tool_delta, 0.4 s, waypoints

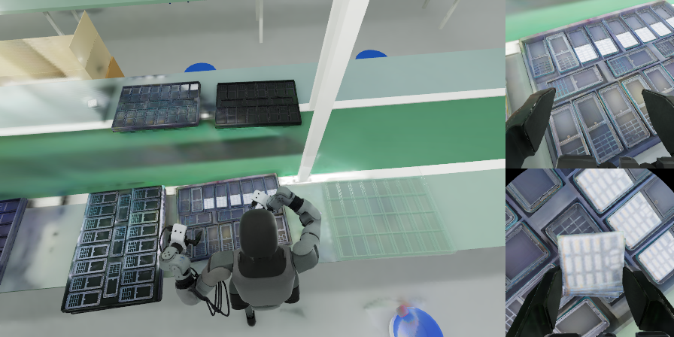R 26 1108 425, -29 94 21, 53 -3 85, 52. L -280 1001 292, 25 57 79, 96 -2 -29, 82. Camera 1161, -2 87 50, 100 3 0

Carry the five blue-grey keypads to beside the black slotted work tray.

R557471532494498527488 L500500500
